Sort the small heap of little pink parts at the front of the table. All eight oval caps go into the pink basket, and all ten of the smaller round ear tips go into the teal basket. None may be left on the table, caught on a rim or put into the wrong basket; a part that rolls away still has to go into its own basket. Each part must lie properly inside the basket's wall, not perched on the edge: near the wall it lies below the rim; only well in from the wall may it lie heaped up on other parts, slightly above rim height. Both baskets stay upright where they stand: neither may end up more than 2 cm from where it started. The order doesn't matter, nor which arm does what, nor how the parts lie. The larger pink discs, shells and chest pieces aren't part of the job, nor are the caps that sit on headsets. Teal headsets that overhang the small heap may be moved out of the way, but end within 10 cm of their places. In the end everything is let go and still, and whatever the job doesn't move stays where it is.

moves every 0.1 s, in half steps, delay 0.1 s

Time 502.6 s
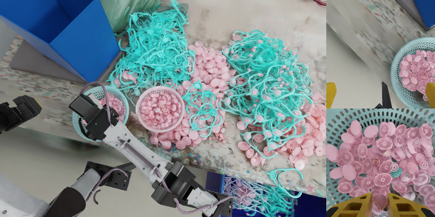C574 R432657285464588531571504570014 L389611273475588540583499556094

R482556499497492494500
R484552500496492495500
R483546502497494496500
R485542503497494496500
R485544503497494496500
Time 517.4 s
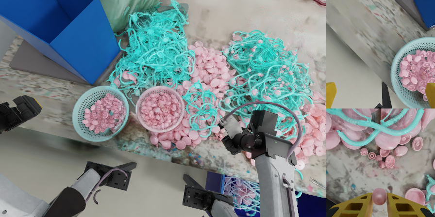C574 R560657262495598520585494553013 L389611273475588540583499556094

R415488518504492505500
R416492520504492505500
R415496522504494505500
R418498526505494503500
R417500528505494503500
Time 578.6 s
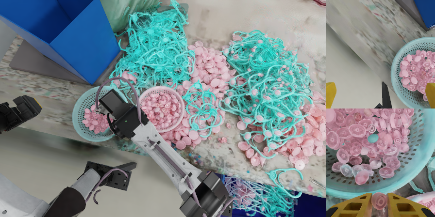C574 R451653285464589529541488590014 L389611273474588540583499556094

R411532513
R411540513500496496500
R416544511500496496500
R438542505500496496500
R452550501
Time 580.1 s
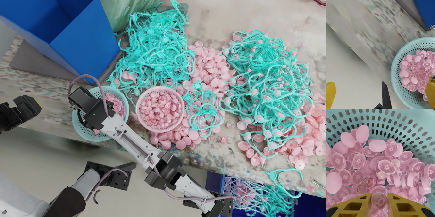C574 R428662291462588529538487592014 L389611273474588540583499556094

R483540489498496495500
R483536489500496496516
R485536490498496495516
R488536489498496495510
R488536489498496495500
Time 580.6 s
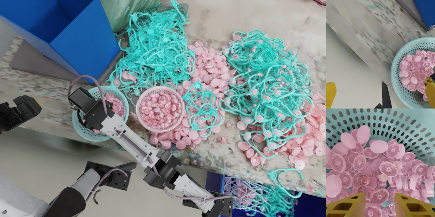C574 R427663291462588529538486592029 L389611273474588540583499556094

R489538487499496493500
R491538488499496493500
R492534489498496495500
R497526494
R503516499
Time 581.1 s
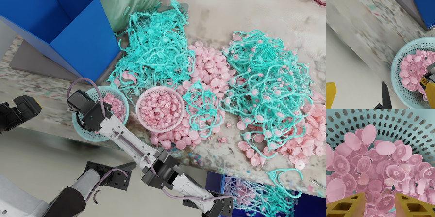C574 R425665290463588528536486592029 L389611273474588540583499556094

R504514500
R503510499
R503506499
hold
hold
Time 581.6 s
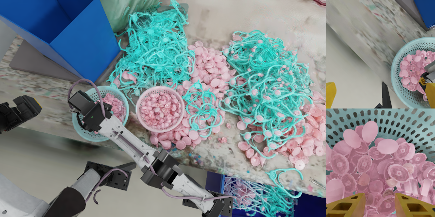C574 R425667289464589527536486592029 L389611273474588540583499556094

hold
hold
R523460499
R547422498
R568406496502504501500
R574378502506508510500
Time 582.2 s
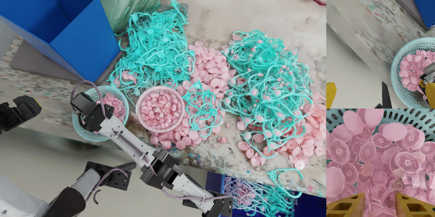C574 R431670286470593523534488593029 L389611273474588540583499556094

R579372509508512514500
R584394509507514513500
R588424502503516511500
R590444497502516508500
R590452497501518507500
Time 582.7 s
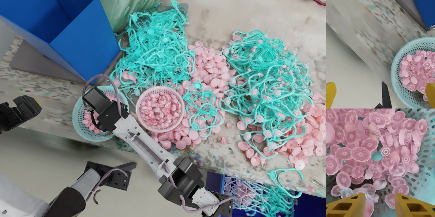C574 R448659286471592526541488590029 L389611273474588540583499556094

R590450499501518510500
R588450498503520511500
R589452496503520511500
R589454496501520510500
R588456498501520510500
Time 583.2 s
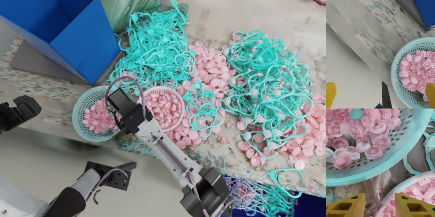C574 R467658285475593527551488586029 L389611273474588540583499556094

R588458498501522510500
R586460497503520511500
R584460496503520511500
R584462496503520511500
R584464496501518510500
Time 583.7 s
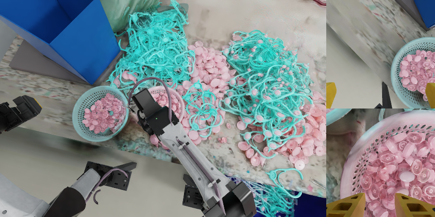C574 R484657284479593529560489579029 L389611273474588540583499556094

R583466493501518510500
R583468493501516510500
R583468490501514510500
R583470490502514508500
R582472488502514508500
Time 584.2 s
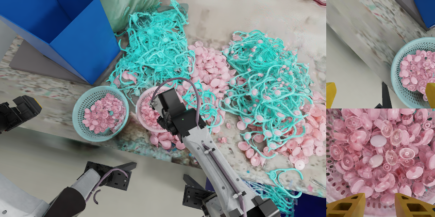C574 R503657284482594530571492570029 L389611273474588540583499556094

R583474486501512507500
R583474486502512505500
R582476488503512506500
R582476488503512506500
R582476488502512505500
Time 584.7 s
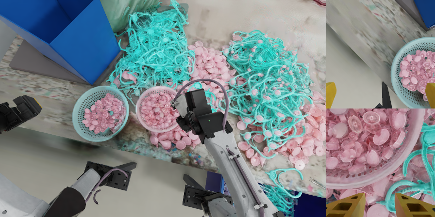C574 R523657283486594530579493560029 L389611273474588540583499556094

R580478487502512505500
R580478487503510506500
R580478487503510506500
R577478487503510506500
R577478487504510505500
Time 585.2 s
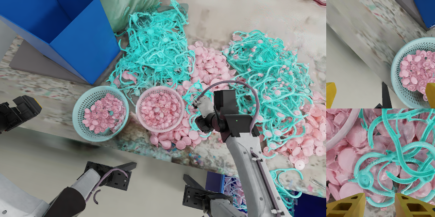C574 R541657281489595528586495552029 L389611273474588540583499556094

R577478487504510505500
R577480487504510505500
R578482490504510505500
R576482494504510505500
R574494497503510504500
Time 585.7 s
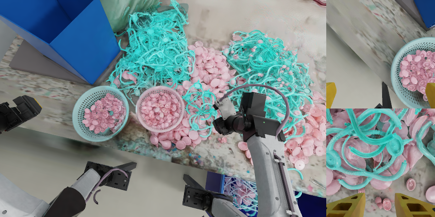C574 R559658278492596527591496542029 L389611273474588540583499556094

R575504504504510502500
R574510506505512503500
R562524511506512501500
R548540508506512501500
R533552502503512504500
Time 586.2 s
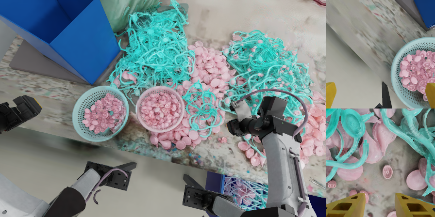C574 R575664279496596528595495532029 L389611273474588540583499556094

R518542492498510504500
R510536494500508504500
R505530498501508503500
R504532497501510503500
R505530496499510502500
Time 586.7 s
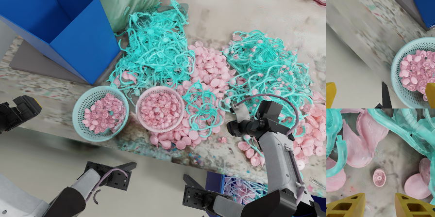C574 R577674278496596527596496529029 L389611273474588540583499556094

R504522497499510502500
R504516497501510503500
R503514499501510503500
R503514499501510503500
R503514499501508503500
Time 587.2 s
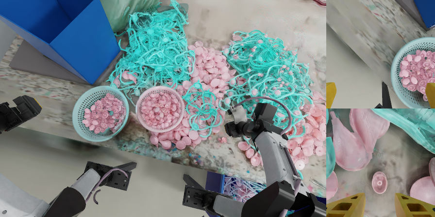C574 R578679278497596526596496526029 L389611273474588540583499556094

R504512497501508503500
R503506499501508503500
R503500499501506503500
R503496499502506501500
R504496500502506501500
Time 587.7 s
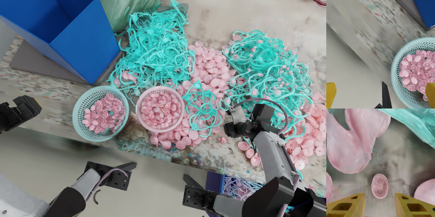C574 R578682277496597526597497525029 L389611273474588540583499556094

R504496500502506501500
R504494502502506501500
R504494502
R504494502
R504494502
R502494501
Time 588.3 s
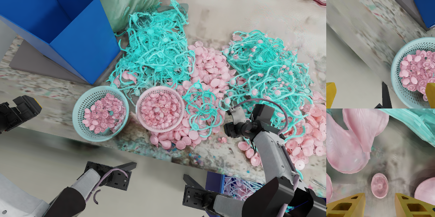C574 R578682277497597526597497523029 L389611273474588540583499556094

R501494503
R501494503
R501494503
R501494503
R501494503
R495508504501498503500
R492520507501498507500
R493528508499498506500
R493536508496498507500
R495536504496498507500
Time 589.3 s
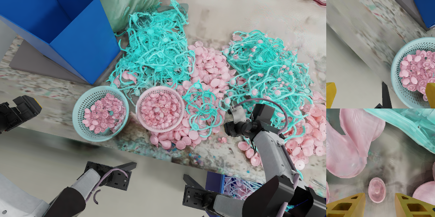C574 R578683278496596527597498523029 L389611273474588540583499556094

R495528504496498507500
R495520502497498505500
R495516502
R495512502500498504481
R495512502500498504481
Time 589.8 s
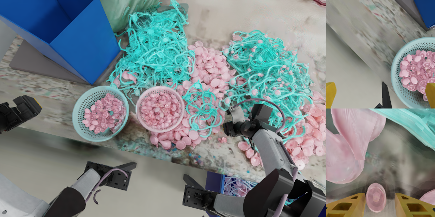C574 R578685279495596526597499523025 L389611273474588540583499556094

R495512502498498504490
R494512499498498504493
R494512499498498504493
R494512499498498504493
R504472502506500497490
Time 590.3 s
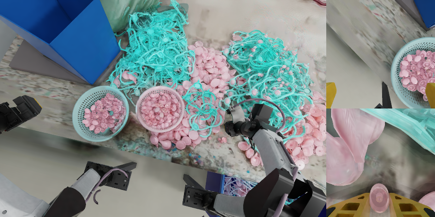C574 R578685279495596527597499522018 L389611273474588540583499556094

R513432505515502492490
R513386505515502492504
R512344507515502492500
R514370521518500492490
R513416523519500490490
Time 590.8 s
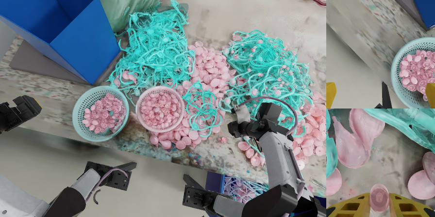C574 R579673278495596528598499521018 L389611273474588540583499556094

R507462508510500494504
R504476502505500496500
R504476502505500496490
R504476502505500496490
R504476502505500496504
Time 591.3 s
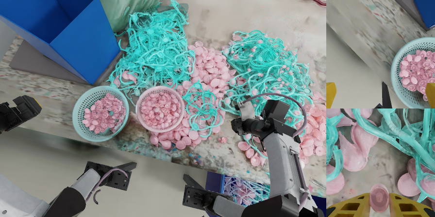C574 R579668279496595532598497521018 L389611273474588540583499556094

R504478505505500496500
R504484505505500496490
R504492502
R503498499501500498504
hold
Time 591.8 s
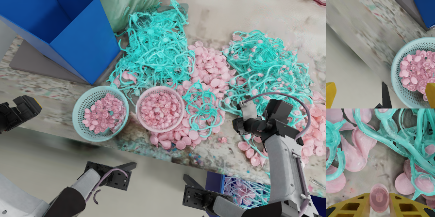C574 R580665280497594534598495521018 L389611273474588540583499556094

R503502499498500499490
R467474507497490496490
R432448513496480495504
R413444521498474495500
R411454526503476495490
